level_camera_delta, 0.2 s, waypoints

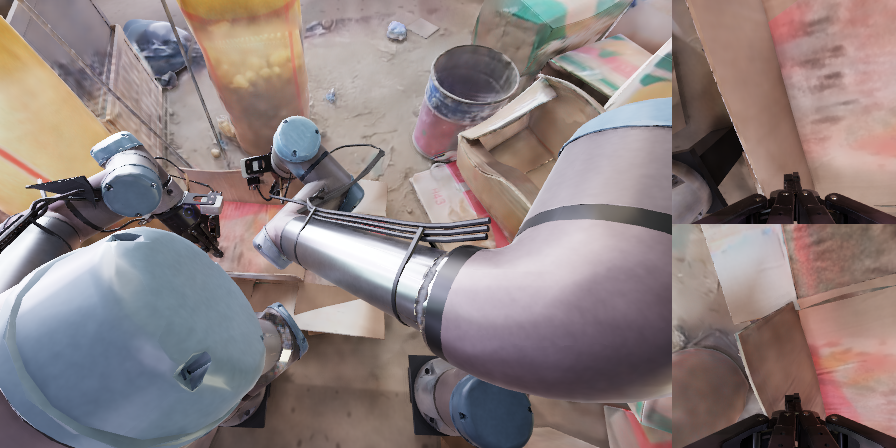R -162 631 432, -31 89 35, -36 23 -91, 0. L -309 656 227, 31 89 -35, 35 23 91, 1. Camera 945, -1 91 42, 100 1 0

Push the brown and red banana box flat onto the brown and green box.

R498523501500500500499 L500521501499501500499
